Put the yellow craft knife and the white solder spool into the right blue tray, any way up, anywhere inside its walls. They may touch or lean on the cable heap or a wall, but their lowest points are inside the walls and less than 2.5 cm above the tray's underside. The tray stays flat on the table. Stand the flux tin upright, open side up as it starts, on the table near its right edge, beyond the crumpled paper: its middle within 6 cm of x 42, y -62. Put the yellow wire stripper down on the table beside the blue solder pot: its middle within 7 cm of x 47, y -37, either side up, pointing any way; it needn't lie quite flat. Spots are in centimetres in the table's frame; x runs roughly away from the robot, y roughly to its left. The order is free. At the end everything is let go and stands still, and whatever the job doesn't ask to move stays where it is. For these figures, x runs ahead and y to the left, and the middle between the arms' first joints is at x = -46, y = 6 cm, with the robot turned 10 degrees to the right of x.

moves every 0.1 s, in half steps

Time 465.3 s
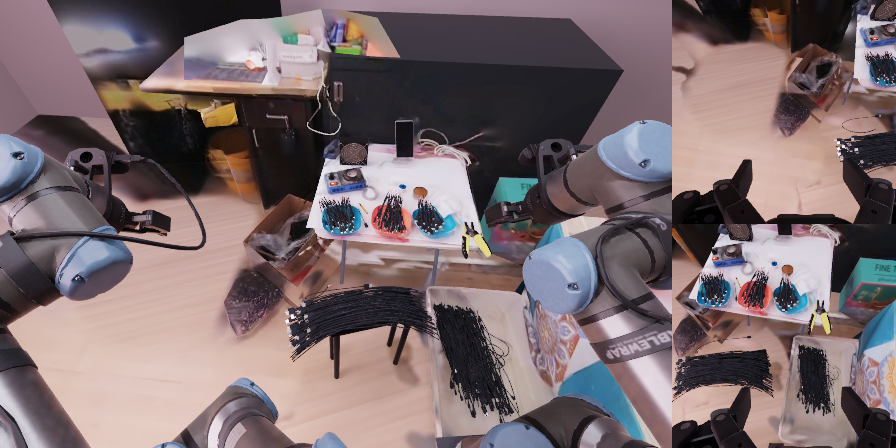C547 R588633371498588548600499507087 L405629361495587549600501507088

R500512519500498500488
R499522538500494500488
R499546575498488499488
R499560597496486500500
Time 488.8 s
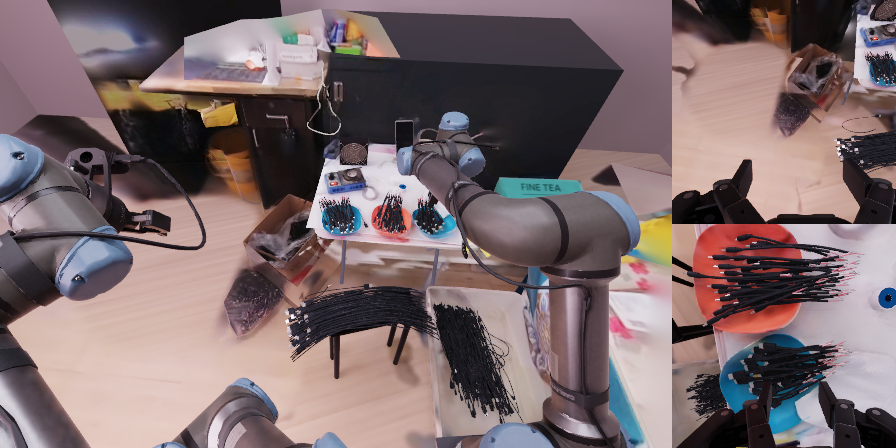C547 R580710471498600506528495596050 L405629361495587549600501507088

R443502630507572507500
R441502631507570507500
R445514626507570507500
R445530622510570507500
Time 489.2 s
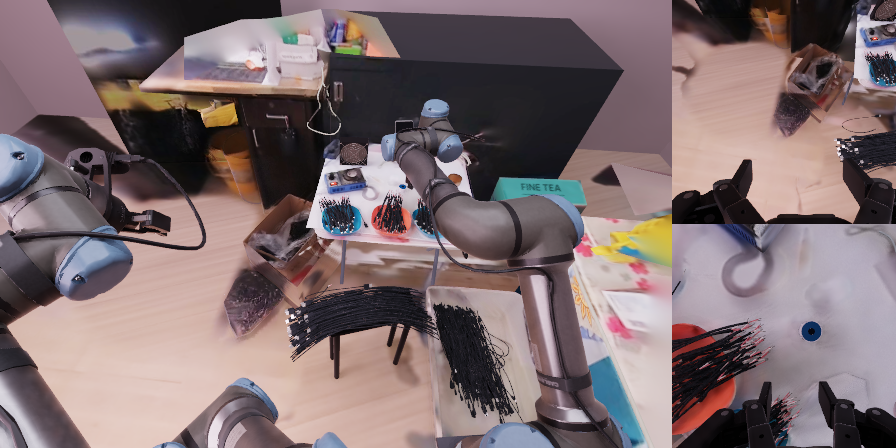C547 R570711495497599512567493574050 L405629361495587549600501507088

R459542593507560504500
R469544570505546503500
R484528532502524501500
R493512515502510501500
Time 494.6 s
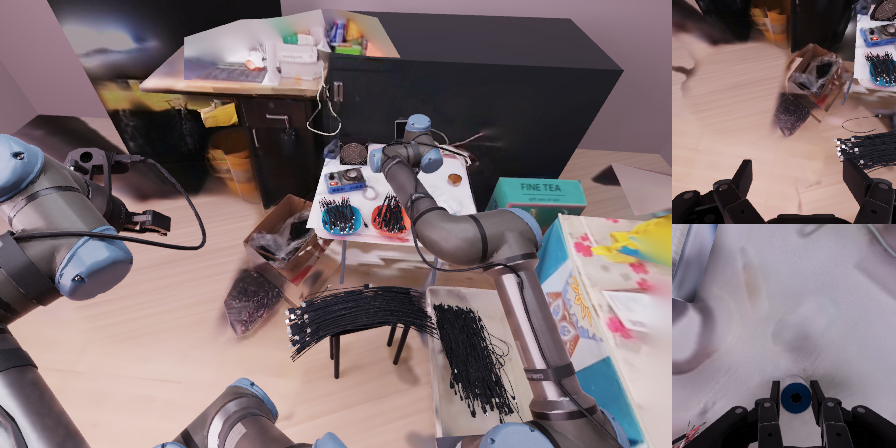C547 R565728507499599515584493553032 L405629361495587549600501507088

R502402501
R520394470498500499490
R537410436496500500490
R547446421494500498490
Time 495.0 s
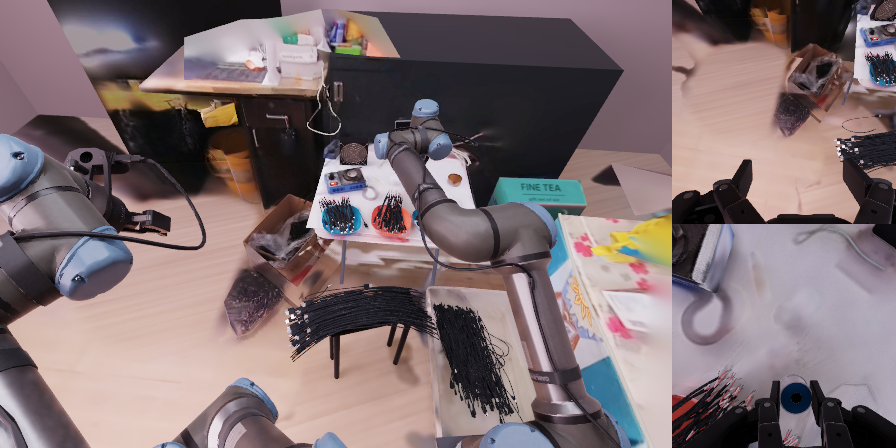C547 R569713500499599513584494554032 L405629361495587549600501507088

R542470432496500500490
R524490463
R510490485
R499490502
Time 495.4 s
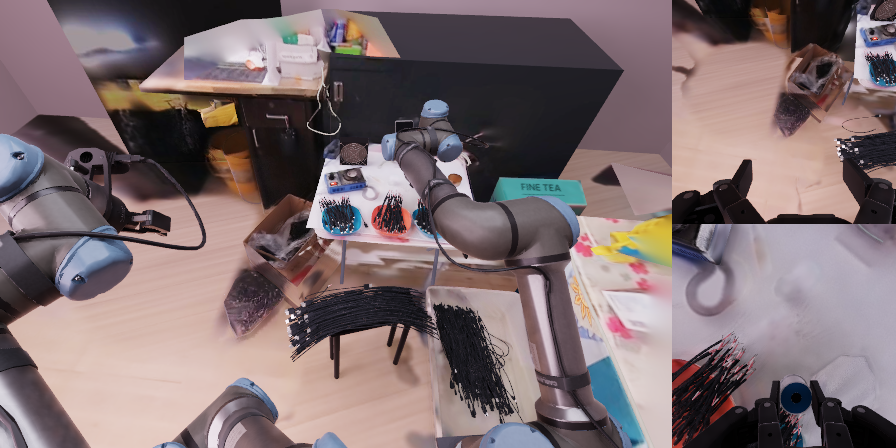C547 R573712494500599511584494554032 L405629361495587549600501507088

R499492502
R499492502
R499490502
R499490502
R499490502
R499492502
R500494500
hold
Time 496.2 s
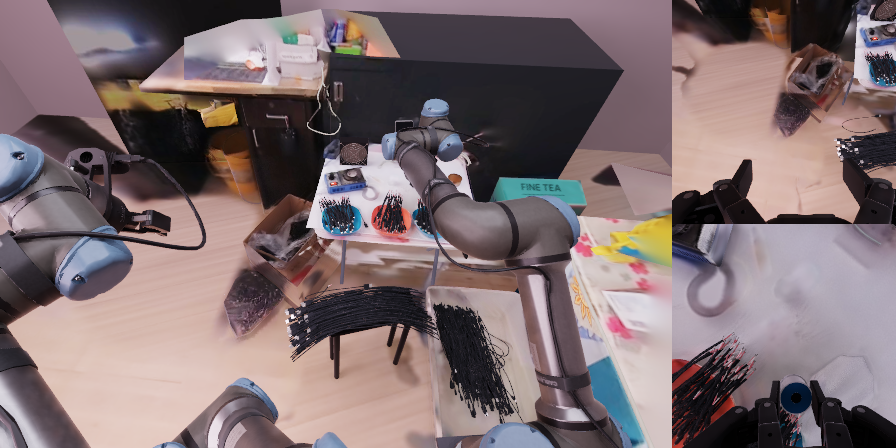C547 R573711494500599511584494554032 L405629361495587549600501507088

hold
hold
R510502480
R521502464497500501490
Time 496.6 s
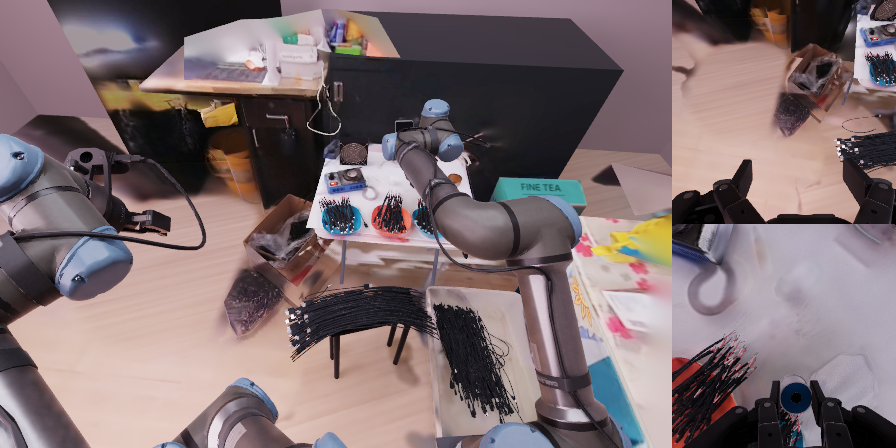C547 R574711492500599511584494554032 L405629361495587549600501507088

R542500427493500500490
R555498407490500501490
R568500384490500501490
R570500381491500499490
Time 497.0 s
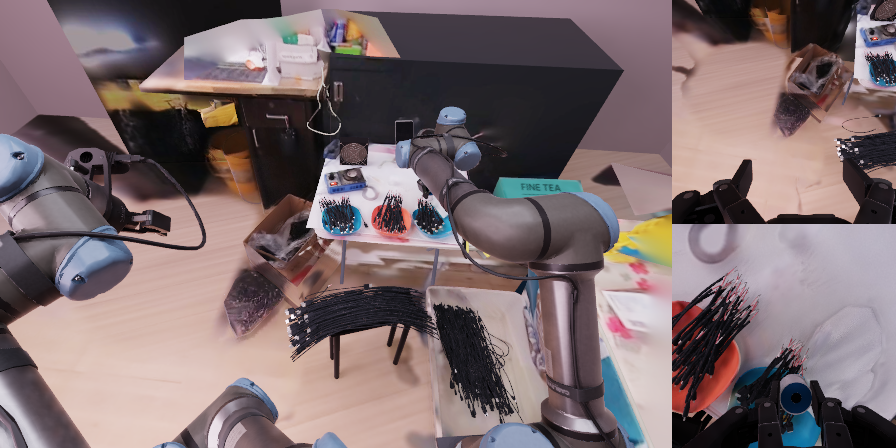C547 R584711475499600506584498554032 L405629361495587549600501507088

R571502379489500498490
R569504382489500498490
R549534420493500500490
R528564454
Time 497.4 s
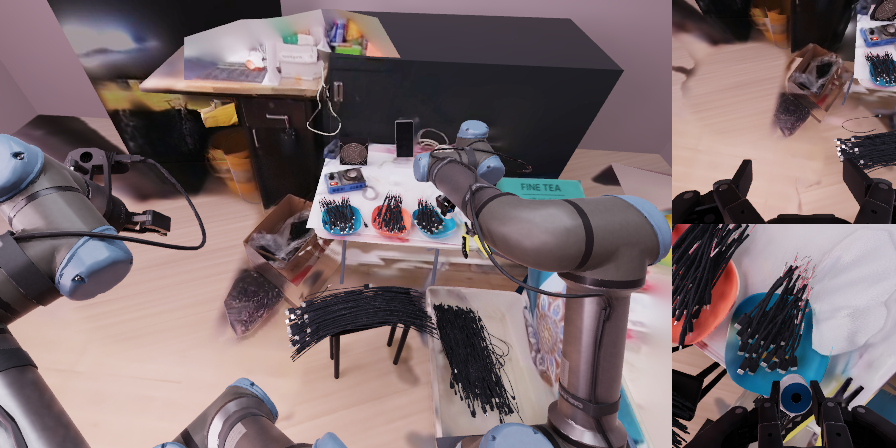C547 R594714456500600500584500554032 L405629361495587549600501507088

R508568488
R504554493
R501534498
R502530497
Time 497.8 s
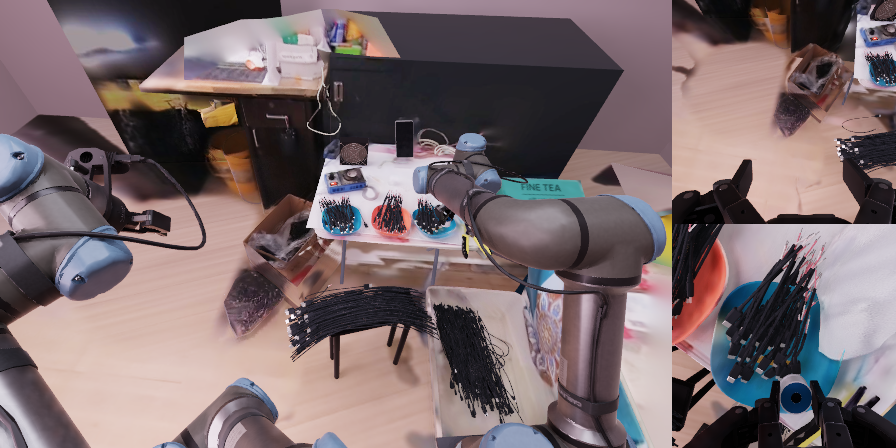C547 R595722455500600501584500554032 L405629361495587549600501507088

R501520498
R501514498
R501508498
R501506498
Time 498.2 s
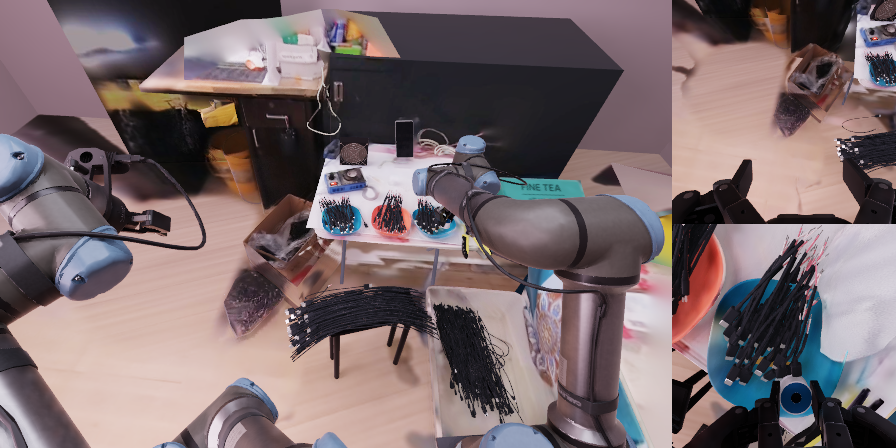C547 R595723455500600500584500554032 L405629361495587549600501507088

R501506498
R501506498
R501504498
hold
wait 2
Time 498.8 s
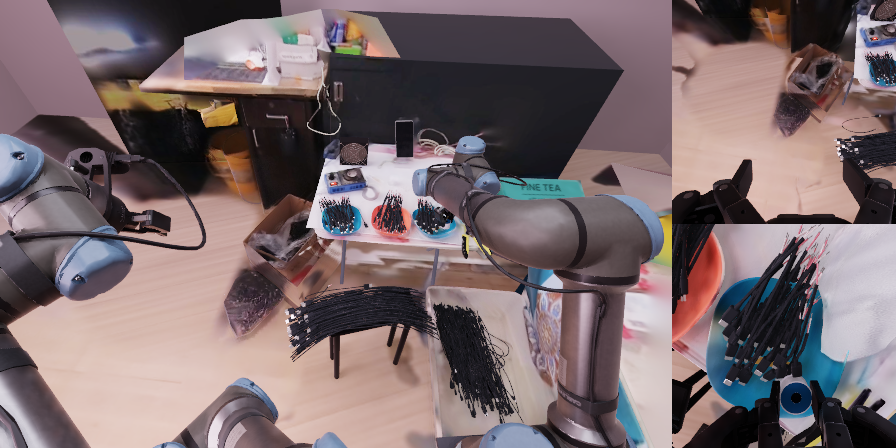C547 R595724455500600500584500554032 L405629361495587549600501507088

R500502500498500499518
R500502500498500499518
R501500503500500500518
R499498502500500500513
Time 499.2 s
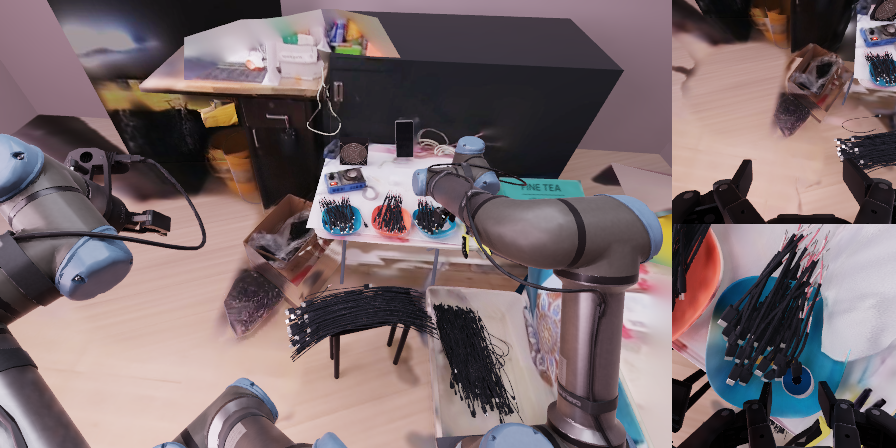C547 R595724455500600499584500554050 L405629361495587549600501507088

hold
hold
hold
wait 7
R500480500
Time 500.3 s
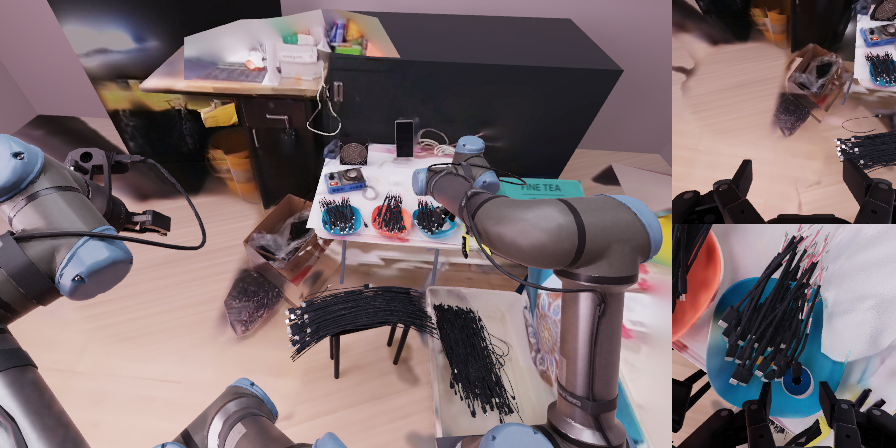C547 R595724455500600499584500554050 L405629361495587549600501507088

R500458500
R518432490506506502500
R537418479511512505500
R577440454521522509500
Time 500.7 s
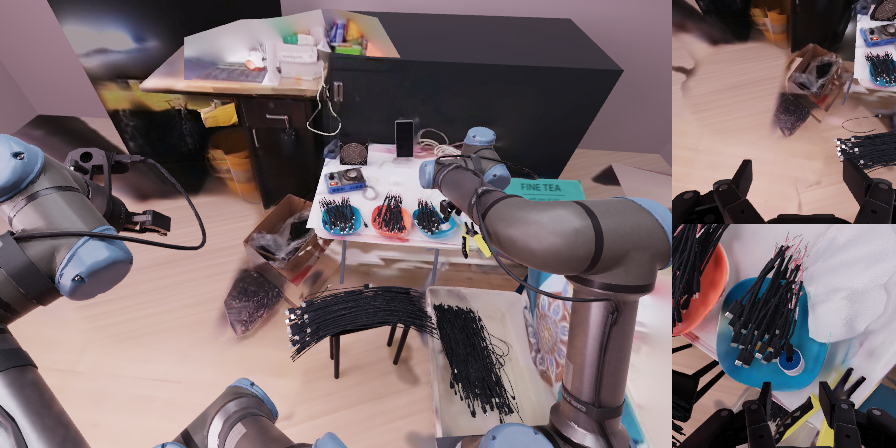C547 R599713453499600503587500550050 L405629361495587549600501507088

R603466440524528511500
R615508432527532513500
R608528436527532513500
R582548451524526511500
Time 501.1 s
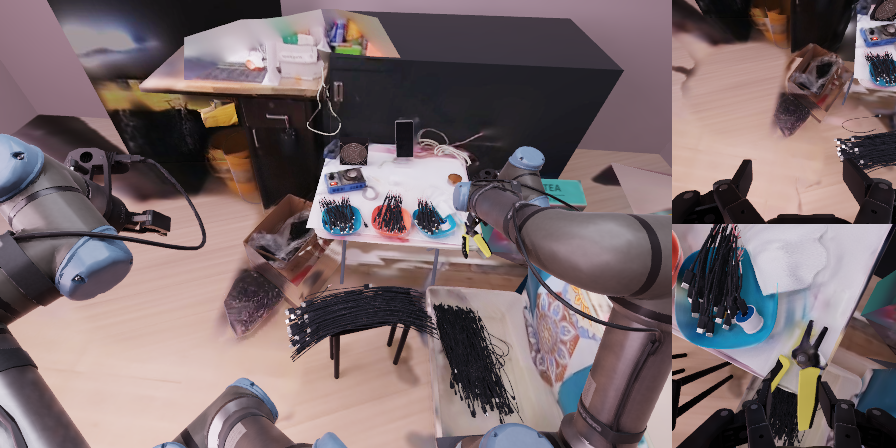C547 R618715441493598520595500533050 L405629361495587549600501507088

R559548464519520507500
R527530484509510504500
R511514490503504502500
hold
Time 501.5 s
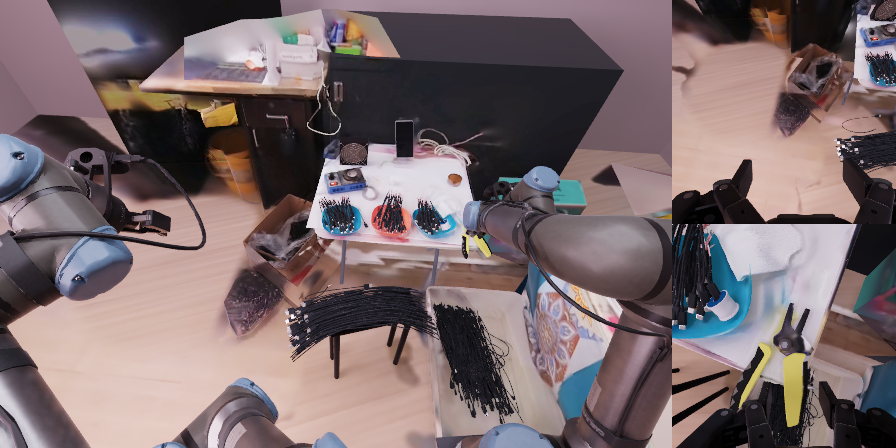C547 R624720438493596527596500526050 L405629361495587549600501507088

hold
hold
hold
hold
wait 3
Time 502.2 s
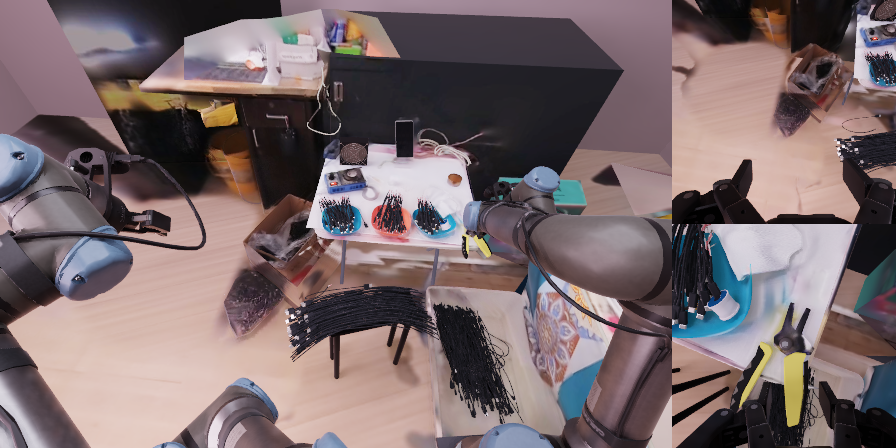C547 R624720438492596527596500527050 L405629361495587549600501507088

R501514510
R501532520500498500500
R500548526
R496552524
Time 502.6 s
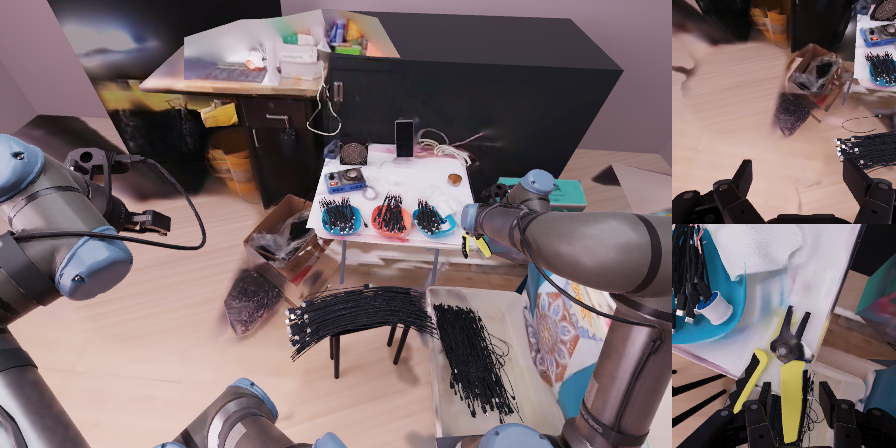C547 R624725441492596527596500527050 L405629361495587549600501507088

R497542515
R495530511
R498518506
R497516505
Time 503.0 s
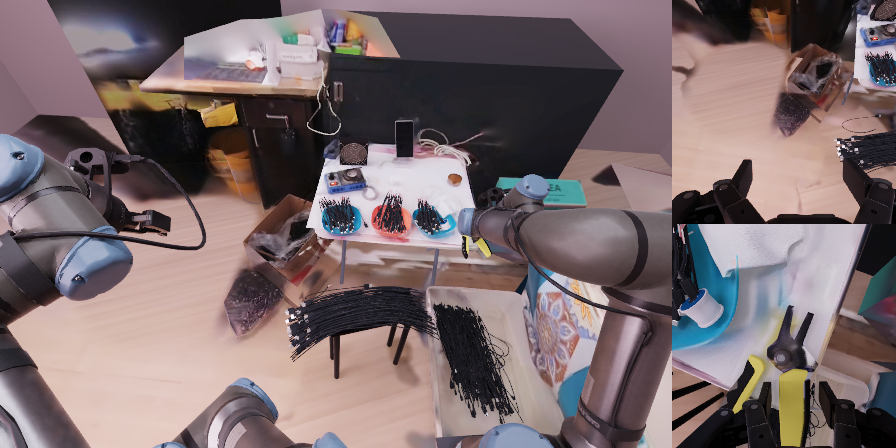C547 R624730443492596527596500527050 L405629361495587549600501507088

R498510503
R498506503
R499504502
R499504502
R499504502
R499504502
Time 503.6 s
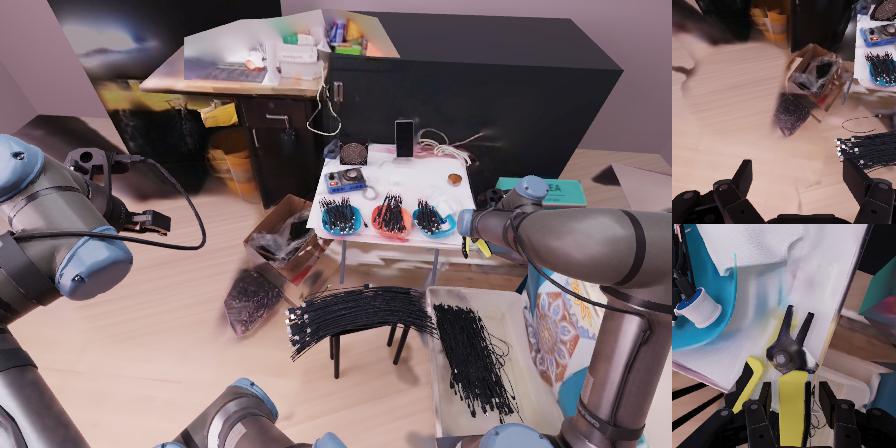C547 R623731443492596527596500527050 L405629361495587549600501507088

hold
hold
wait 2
R500500500500498500460
R500500500500498500460
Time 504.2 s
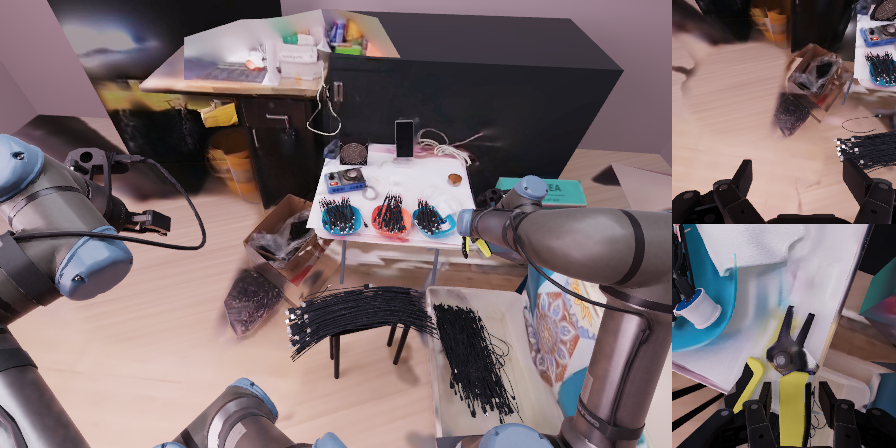C547 R623731443492596527596500528042 L405629361495587549600501507088

R500500500500498500460
R500500500500500500465
R500500500500500500471
R500500500500500500471
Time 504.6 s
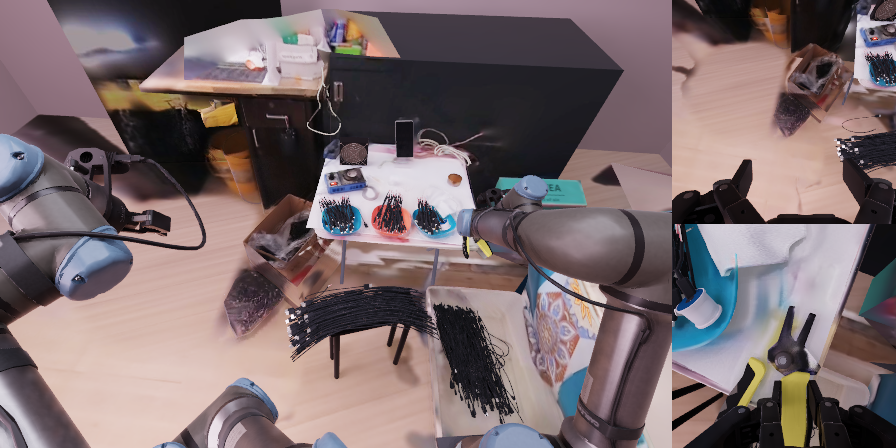C547 R623731443492596527596500528029 L405629361495587549600501507088

R500486500500500500471
R500472500
R500436500
R499408502
R476402530502504501490
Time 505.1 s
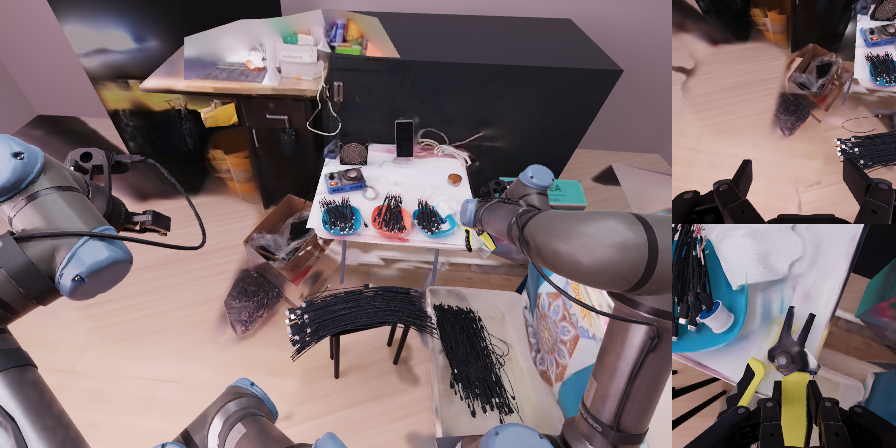C547 R623720444492596527596500528029 L405629361495587549600501507088

R452414560500506500490
R441450574500506500490
R449480565500506500490
R471502534
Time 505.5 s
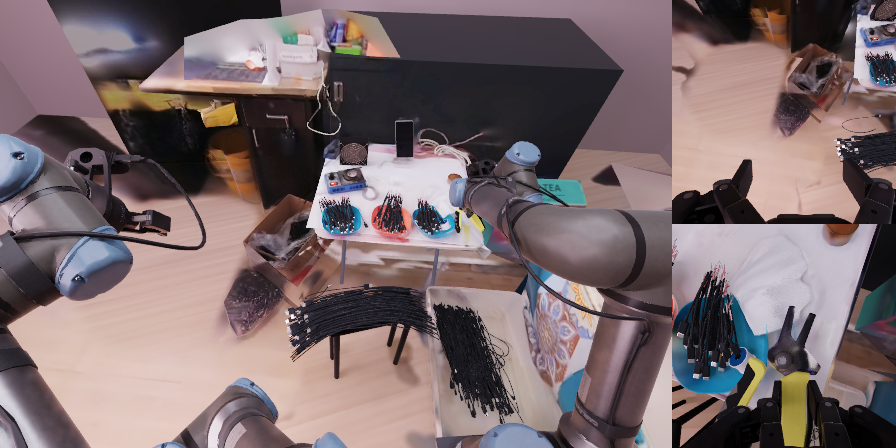C547 R614712455493596527597500524029 L405629361495587549600501507088

R489500514
hold
hold
R487500516
R474500533500502500490
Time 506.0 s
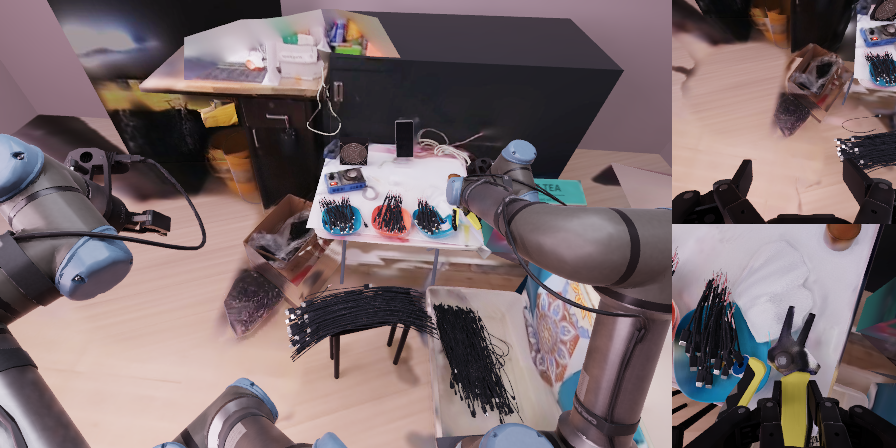C547 R612712457493596527597500524029 L405629361495587549600501507088

R445500567500506500490
R429500585500508500490
R413500606500510500490
R411500609500510500490
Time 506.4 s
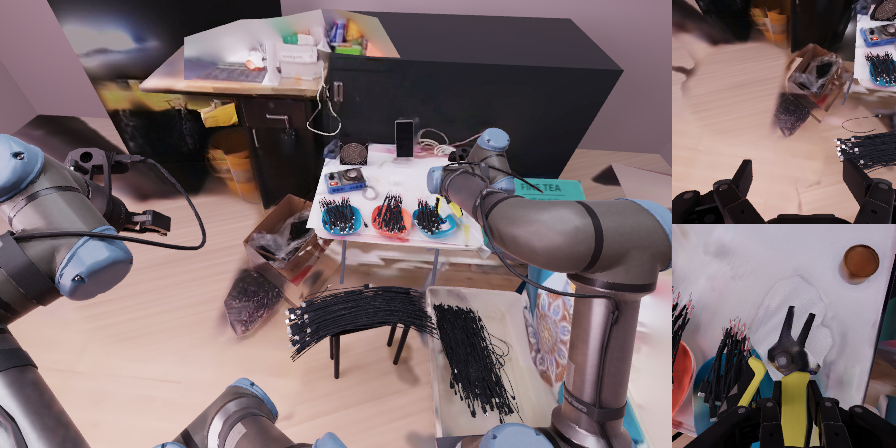C547 R599711473494596528598500519029 L405629361495587549600501507088

R408500612500510500490
R411500609500508500490
R410502611500510500490
R410502611500510500490
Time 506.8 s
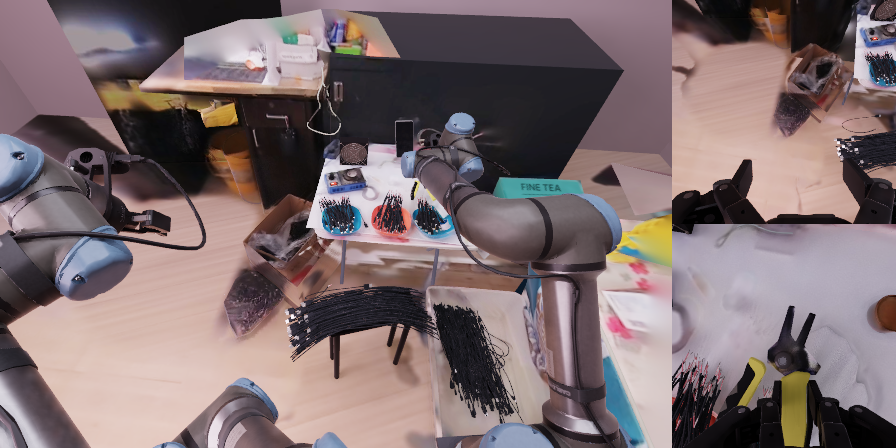C547 R583711493496596528599500513029 L405629361495587549600501507088

R407502611500510500490
R410502611500510500490
R422524595500508500490
R435544579500508500490
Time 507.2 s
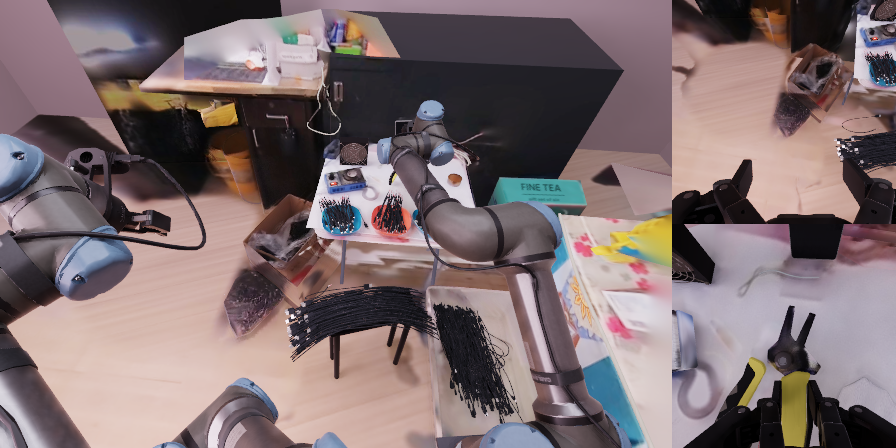C547 R568714512498596528600500507029 L405629361495587549600501507088

R464574545
R482586524
R498578503
R499556502
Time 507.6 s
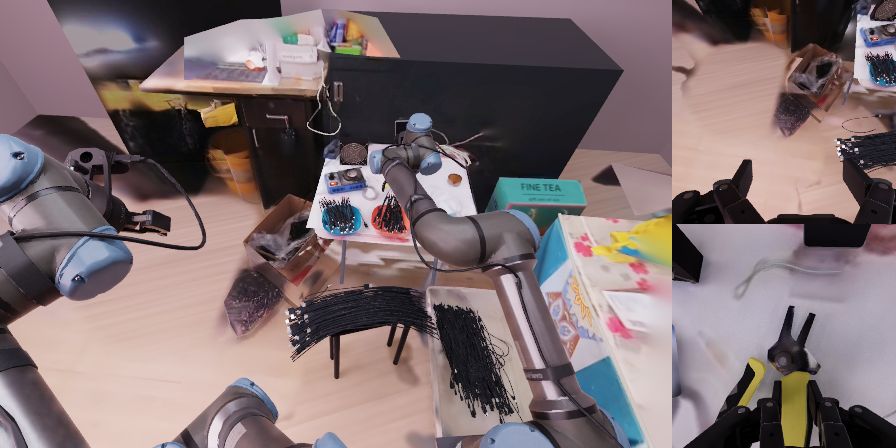C547 R564727517498596528600500505029 L405629361495587549600501507088

R500534500
R500528500
R498516499
R500508500
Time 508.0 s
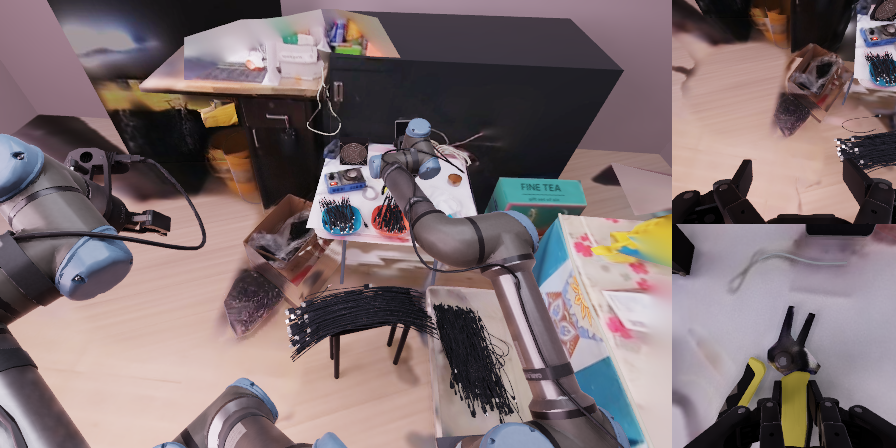C547 R564731517498596528600500505029 L405629361495587549600501507088

hold
hold
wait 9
R498504499498500499521
R498504499498500499521
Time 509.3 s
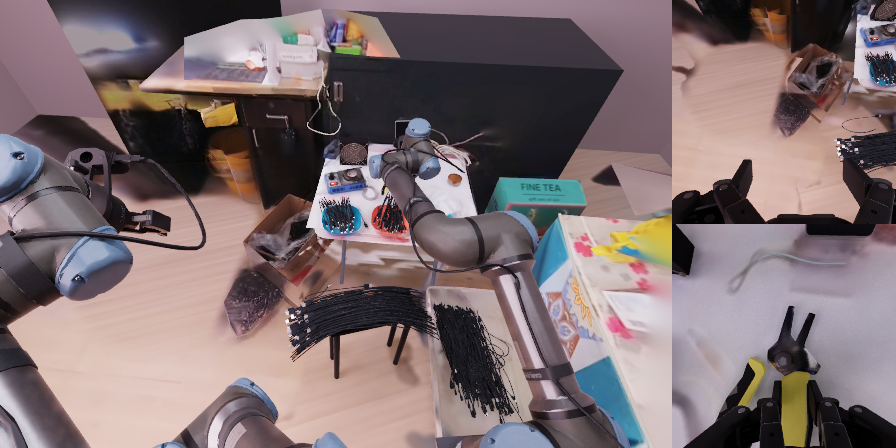C547 R564731517498596528600500505031 L405629361495587549600501507088

R498502499500500500521
R500500500500500500516
hold
R499492502
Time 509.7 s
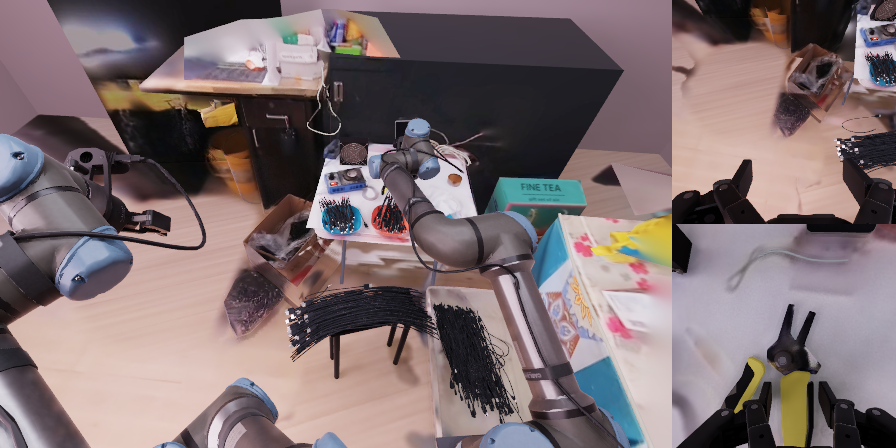C547 R564731517499596528600500505050 L405629361495587549600501507088

hold
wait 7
R500476493
R501454487
R518416469497500501500
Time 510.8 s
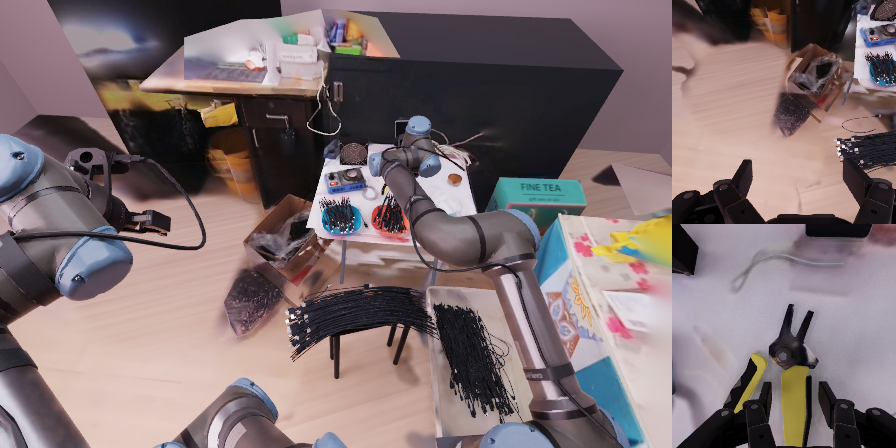C547 R564727515499596527600500505050 L405629361495587549600501507088

R532394458496500500500
R552380438493502500500
R560380429490504501500
R563388410490504501500
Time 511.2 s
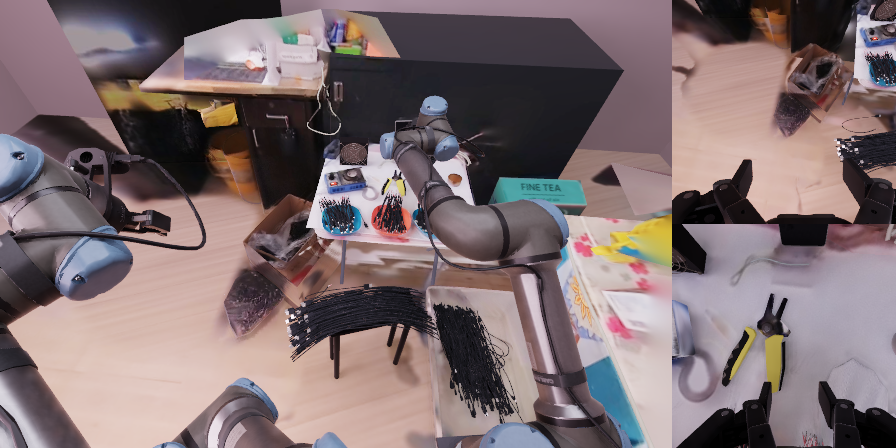C547 R573706504499597522600500504050 L405629361495587549600501507088

R560394400488504500500
R559404390490502501500
R558406392490502501500
R548424407493502500500
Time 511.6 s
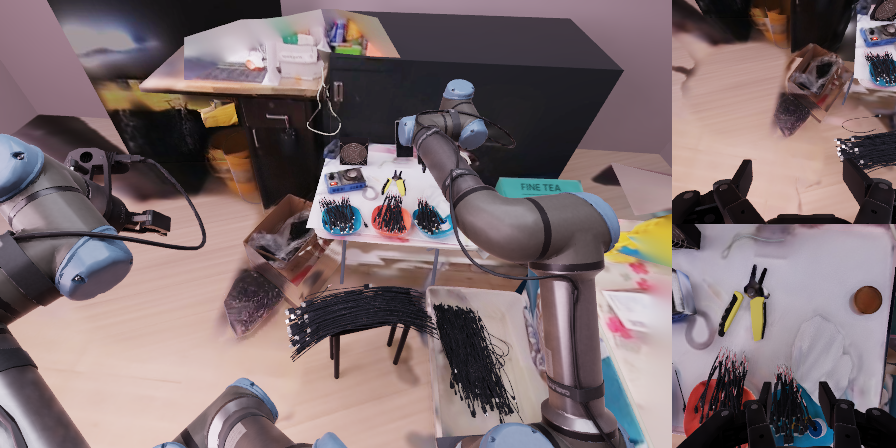C547 R583689485499599516600500502050 L405629361495587549600501507088

R538436427493502500500
R521466461
R511484483
hold
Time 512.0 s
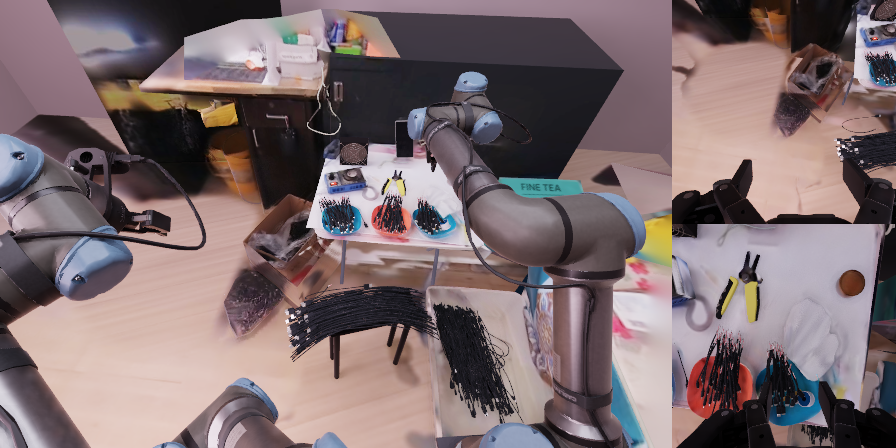C547 R587684478499599513600500502050 L405629361495587549600501507088

hold
hold
hold
hold
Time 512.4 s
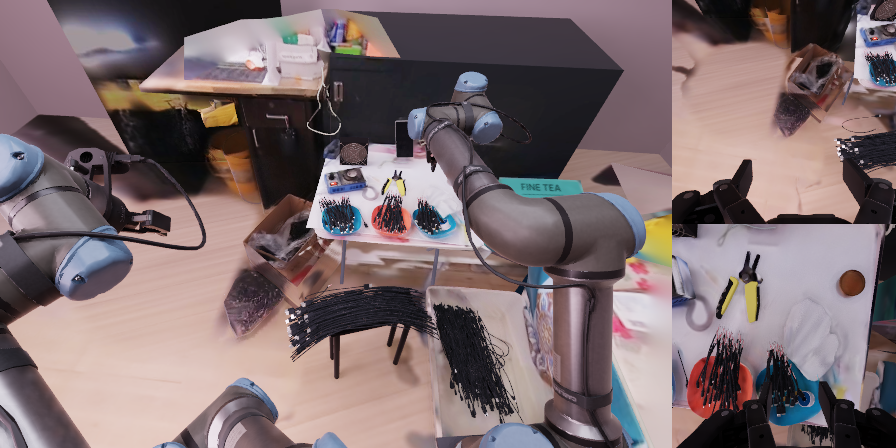C547 R587683478499599513600500502050 L405629361495587549600501507088

hold
hold
hold
hold
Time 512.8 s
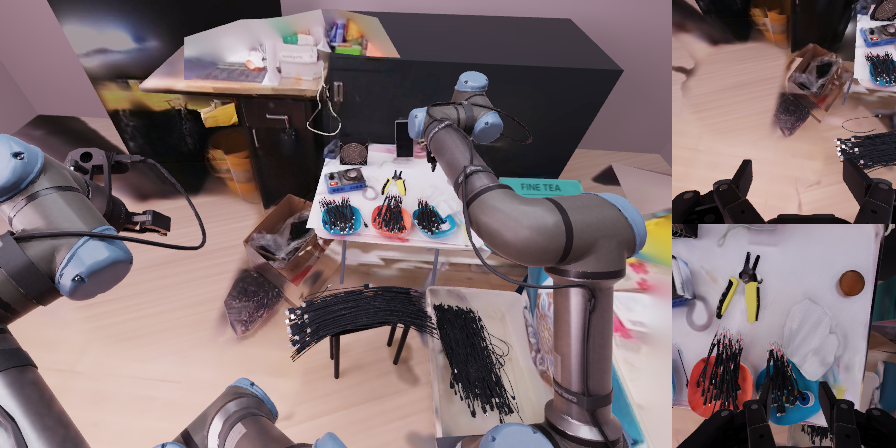C547 R587683478499599514600500502050 L405629361495587549600501507088

hold
hold
hold
hold
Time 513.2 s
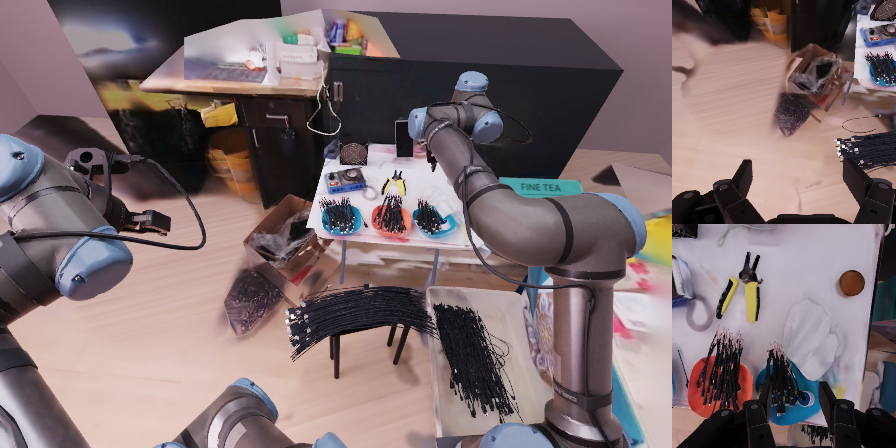C547 R587683478499599514600500502050 L405629361495587549600501507088

done
